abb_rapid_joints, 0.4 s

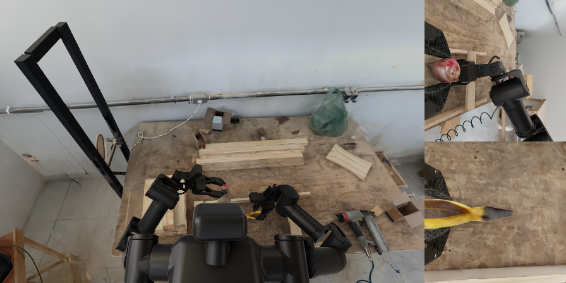R joints -19 -53 41 -103 15 22 74, 342 -245 43, -13 29 -95, 98 15 -9, 42. L joints -19 24 -20 -137 8 60 -67, 355 -51 344, 4 -91 -41, -100 -5 1, 35. Camera -126 15 1308, 63 0 -78, 1 -100 1
T_ROB_R: MoveAbsJ [-18.8,-53.3,41.4,-103.2,14.9,22.1,74.1], vmax, fine, tool0;
T_ROB_R: g_MoveTo 41.8;
T_ROB_L: MoveAbsJ [-18.7,24.1,-20.1,-136.8,7.6,60.2,-66.9], vmax, fine, tool0;
T_ROB_L: g_MoveTo 34.5;

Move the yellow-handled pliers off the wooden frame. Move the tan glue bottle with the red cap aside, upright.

T_ROB_R: MoveAbsJ [-12.2,-56.0,39.0,-104.0,15.1,18.0,71.8], vmax, fine, tool0;
T_ROB_R: g_MoveTo 0.0;
T_ROB_L: g_MoveTo 0.0;
